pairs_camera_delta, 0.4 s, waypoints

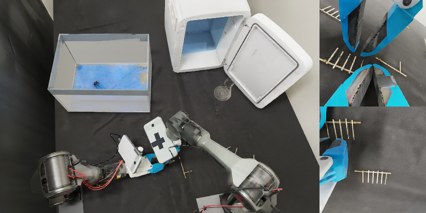R 54 175 941, -8 37 92, -37 -87 32, 9. L 35 222 931, 84 -10 54, 50 53 -69, 0. Camera 968, 1 -36 -93

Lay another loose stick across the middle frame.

R: position x=+61 y=-6 z=-7 rotation rx=+1.2 ry=+0.5 rz=-1.5 grip=+4 | L: position x=+4 y=-3 z=-6 rotation rx=+0.2 ry=+1.3 rz=-0.5
